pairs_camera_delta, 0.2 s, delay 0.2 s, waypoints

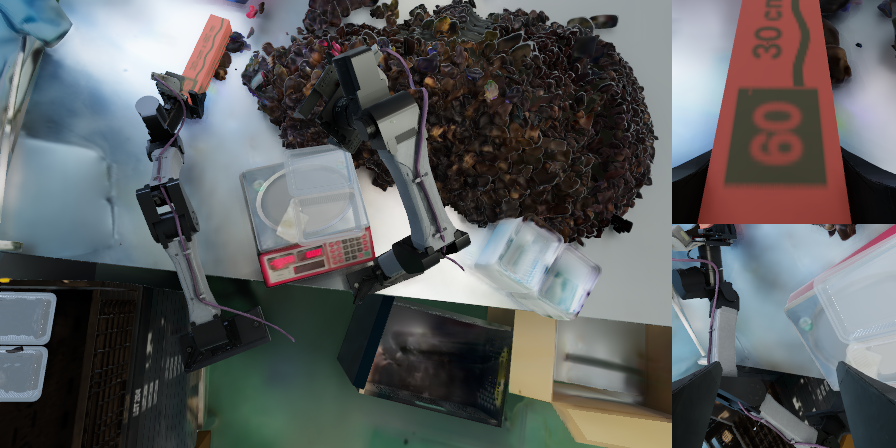R -40 -201 771, -44 -29 85, 71 46 53, 87. L -419 -390 1120, 29 -88 38, 95 31 0, 60. Camera 1070, 9 -20 -98

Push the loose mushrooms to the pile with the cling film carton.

R: position x=-1 y=-1 z=+1 rotation rx=-0.1 ry=-0.1 rz=+0.2 grip=+1 | L: position x=+25 y=+1 z=-1 rotation rx=+0.7 ry=+1.3 rz=+5.5 grip=-40
